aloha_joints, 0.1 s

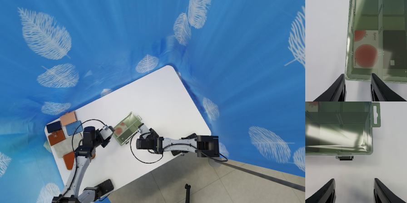R joints 61 72 34 -30 23 42, 178 -118 64, 50 12 -86, 25 -97 1, 49. L joints -30 89 54 -27 20 38, 283 79 97, 21 -52 -82, -95 -31 -5, 33. Camera 106 -144 1192, 20 -9 -97, -46 -89 -1
[-0.525, 1.554, 0.940, -0.464, 0.356, 0.656, 0.34, 1.071, 1.256, 0.596, -0.532, 0.394, 0.741, 0.50]

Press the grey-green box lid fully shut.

[-0.540, 1.615, 0.961, -0.433, 0.333, 0.530, 0.25, 1.071, 1.256, 0.596, -0.532, 0.394, 0.741, 0.51]
